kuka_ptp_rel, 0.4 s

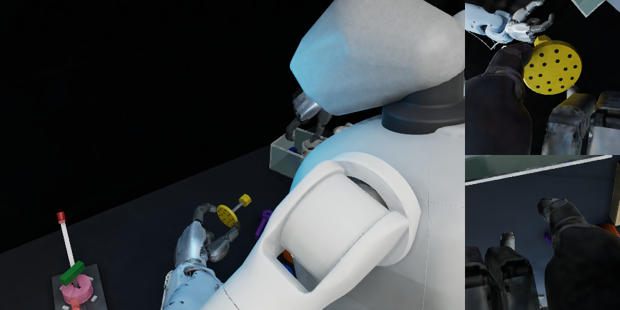R joints 135 -60 -61 92 -114 -10 29, 456 -300 168, 13 -4 -99, -74 -67 -7, 41, tips -56 -68 199, -53 -117 200, -27 -76 98, -7 -80 92, 11 -87 83. L joints 25 -57 29 103 -72 -28 23, 363 74 136, 13 -97 -21, 99 13 1, 57, tips -55 65 199, -56 135 200, -22 76 100, -3 78 94, 16 85 83. Camera -194 547 797, 63 -56 -55, -66 -75 0

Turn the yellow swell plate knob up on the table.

R: PTP_REL {A1 -15.80, A2 0.75, A3 12.65, A4 1.60, A5 12.86, A6 -0.44, A7 -1.49}
R: GRIP(40.3)
L: GRIP(42.7)
